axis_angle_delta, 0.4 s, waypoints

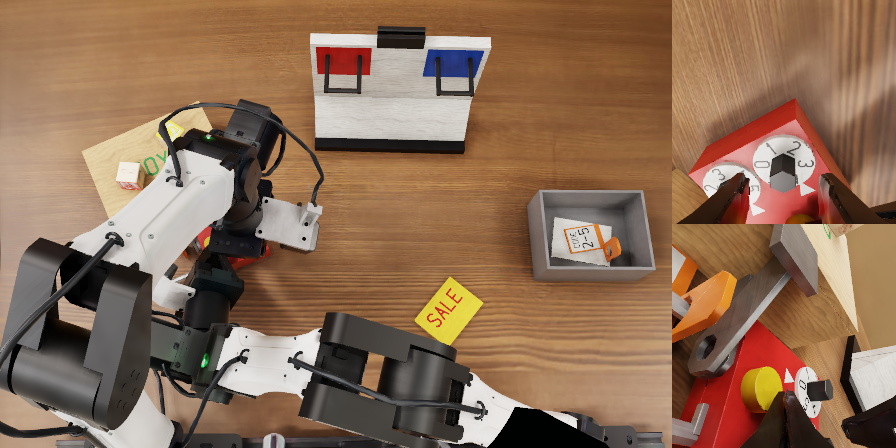R 279 197 49, 93 1 -35, 32 -46 83, 0. L 293 145 64, 2 -1 -100, -99 15 -2, 31. Camera 12 24 910, 33 0 -94, -2 -100 -1

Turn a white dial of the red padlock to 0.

right position: -0.2 -0.2 -0.7; rotation: -0.61 0.70 0.37 1.4
left position: 0.0 0.2 -0.8; rotation: 0.67 0.67 0.33 1.6; gripper: 3.1
